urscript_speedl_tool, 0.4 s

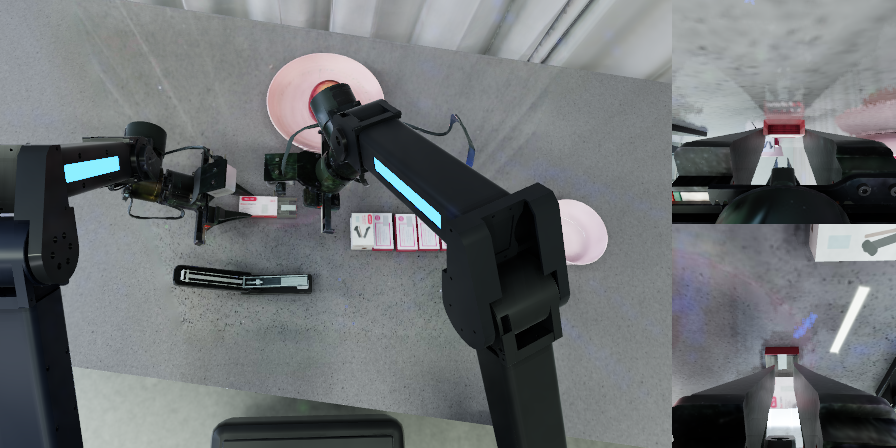R -7 664 279, -38 92 -1, 1 -1 -100, 14. L -119 699 279, 84 54 2, -2 0 100, 36. Camera 715, 6 94 33, 100 -6 0

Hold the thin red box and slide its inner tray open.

speedl(in_tool([-0.024, -0.001, 0.015, 0.00, 0.00, 0.00]), a=5) # right
rq_move(214) # right
speedl(in_tool([0.009, 0.000, 0.003, 0.00, -0.11, 0.00]), a=5) # left
rq_move(158) # left
